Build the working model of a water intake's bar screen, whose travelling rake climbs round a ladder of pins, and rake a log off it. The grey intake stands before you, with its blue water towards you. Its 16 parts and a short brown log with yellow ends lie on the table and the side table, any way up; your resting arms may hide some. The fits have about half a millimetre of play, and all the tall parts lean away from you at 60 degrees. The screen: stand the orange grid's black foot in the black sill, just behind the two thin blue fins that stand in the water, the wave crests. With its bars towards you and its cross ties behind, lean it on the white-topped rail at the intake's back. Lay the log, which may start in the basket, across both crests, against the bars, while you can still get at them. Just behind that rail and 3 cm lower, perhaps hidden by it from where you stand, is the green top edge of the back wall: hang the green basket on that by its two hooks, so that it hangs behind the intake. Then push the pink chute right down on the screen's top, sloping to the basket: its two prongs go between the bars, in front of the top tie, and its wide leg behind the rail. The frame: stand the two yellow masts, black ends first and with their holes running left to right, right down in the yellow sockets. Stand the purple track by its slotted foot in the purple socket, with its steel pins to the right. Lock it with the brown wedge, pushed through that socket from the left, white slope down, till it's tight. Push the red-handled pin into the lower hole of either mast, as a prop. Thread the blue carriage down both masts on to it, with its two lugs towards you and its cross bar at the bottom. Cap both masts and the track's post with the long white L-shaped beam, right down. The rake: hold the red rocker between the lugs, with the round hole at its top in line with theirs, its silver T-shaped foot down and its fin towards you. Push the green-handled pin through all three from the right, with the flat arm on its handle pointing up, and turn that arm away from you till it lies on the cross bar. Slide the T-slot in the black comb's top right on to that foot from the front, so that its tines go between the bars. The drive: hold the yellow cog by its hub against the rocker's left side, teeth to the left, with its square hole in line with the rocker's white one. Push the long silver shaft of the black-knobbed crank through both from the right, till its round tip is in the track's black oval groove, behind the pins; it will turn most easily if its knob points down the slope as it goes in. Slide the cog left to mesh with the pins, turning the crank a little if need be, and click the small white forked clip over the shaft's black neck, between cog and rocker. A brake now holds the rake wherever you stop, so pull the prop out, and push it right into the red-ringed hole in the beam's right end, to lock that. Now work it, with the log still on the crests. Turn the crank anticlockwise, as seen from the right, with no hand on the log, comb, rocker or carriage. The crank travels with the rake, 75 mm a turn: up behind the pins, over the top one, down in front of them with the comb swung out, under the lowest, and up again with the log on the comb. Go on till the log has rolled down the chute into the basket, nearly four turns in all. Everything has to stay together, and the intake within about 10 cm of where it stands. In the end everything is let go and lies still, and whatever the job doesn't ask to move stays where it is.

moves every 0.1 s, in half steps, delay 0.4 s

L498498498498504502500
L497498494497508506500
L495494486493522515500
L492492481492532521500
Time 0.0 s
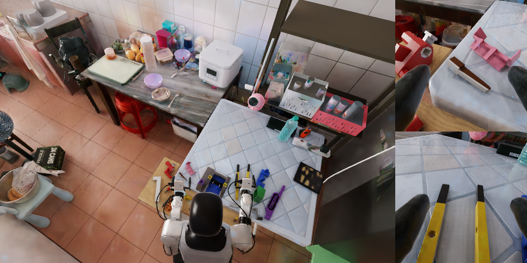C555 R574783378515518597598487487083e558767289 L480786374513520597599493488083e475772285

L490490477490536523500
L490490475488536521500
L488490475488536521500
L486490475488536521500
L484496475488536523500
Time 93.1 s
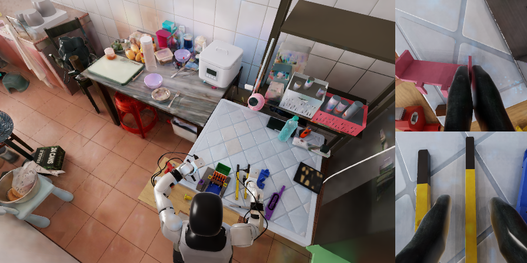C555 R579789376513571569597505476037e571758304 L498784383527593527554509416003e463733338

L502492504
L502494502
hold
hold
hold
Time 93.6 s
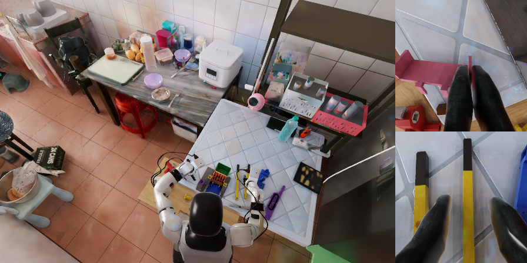C555 R580789376514571569597505475037e572757304 L498783383527592527554509416003e463732339

R501508508500498498487 L515476491498498498498
R501518516500498498487 L530452481496496496498
R502524520498498498492 L540440474494494497498
R501524516 L544440472491494495498
R501522514 L544438472491492495498
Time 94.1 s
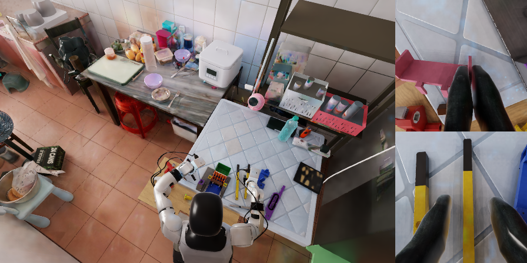C555 R580789377514571569597505475035e572757304 L499782383528592527554508416003e463732339

R501520512 L544440476491492493498
R501518512 L551450489495486490498e543478508
R499516510 L559458505499482488498
R497514508 L565468508501480488498
R495510507 L566474518503478488498
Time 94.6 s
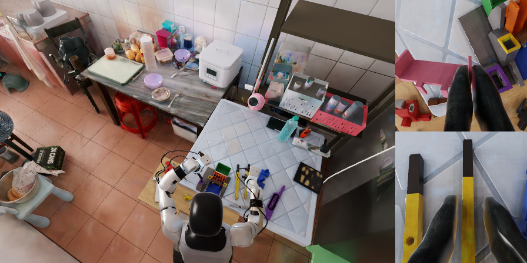C555 R581793380514571569597505476025e571756307 L508768378530592525558503418003e469728341

R494508505 L567478526507478485498
R494508505 L567480534509476485498
R494506503 L569486534511474487498e553478489
R494506501 L570488536513472489498e559476484
R492506499 L563494532511472489498
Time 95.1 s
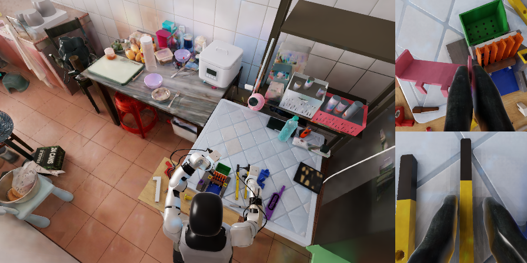C555 R582795382514571568597504475025e571755309 L521760379534589529566499425003e480725342

R492506499498498500476 L560520514514470497498
R492506499498498500476 L549540505516464504498
R494506499498498500490 L536536499514470505498
R494506499498500500489 L527540489513474505498
R496506496498500502489 L517546486513476507498
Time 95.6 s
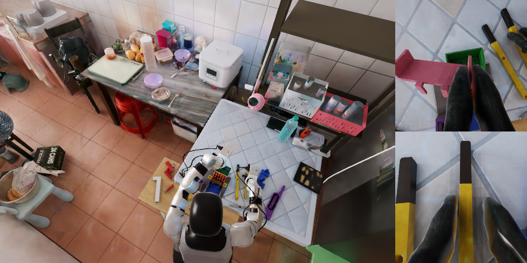C555 R582795383515571569597504475018e571755309 L540756384538582543579496439003e495720338

R496504496 L524548478511482507498
R496504496 L521532484513484507498
R498504496 L507520493509490507498
R498504498 L496512502507494505498
R498496496 L494504505504498504498
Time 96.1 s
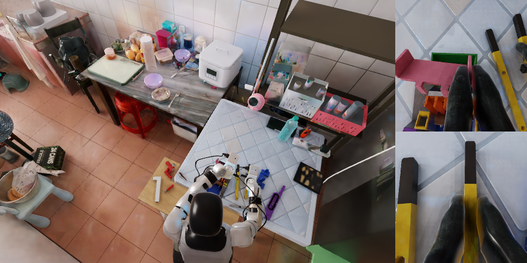C555 R582795383515571569597504476012e570755309 L548767381524579556590503456003e503728334

R498486496 L498504502504500504498
R498478498 L498502500504502504498
R502474502 L498502500504502504498
R506472503
R509468507506502497490
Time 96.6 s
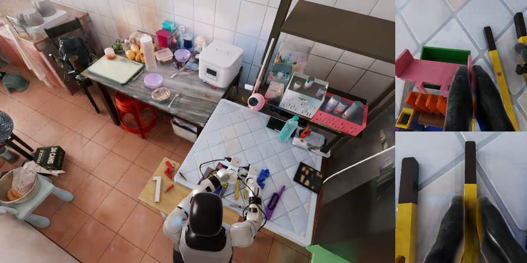C555 R581795383514571569597504476012e570755309 L550770379520578559592505462003e506730331

R511464509508502497490
R511462511508502497490
R513466511508502497490
R511472511508502497490
R511474513508502497490
